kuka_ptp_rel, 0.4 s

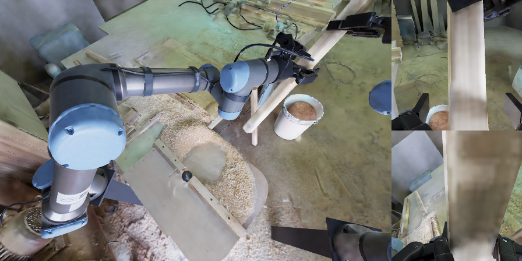R joints -66 -85 -121 4 115 22, 539 -316 431, 60 72 -34, 53 -68 -51, 42. L joints -140 -135 -71 11 88 0, 495 -276 340, 59 -76 -26, -79 -61 0, 86. Camera -21 -56 716, 47 21 -86, 22 -97 -11

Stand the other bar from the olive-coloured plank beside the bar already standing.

R: GRIP(20.4)
L: PTP_REL {A1 0.19, A2 6.13, A3 -6.13, A4 0.15, A5 -0.48, A6 0.08}
L: GRIP(87.3)
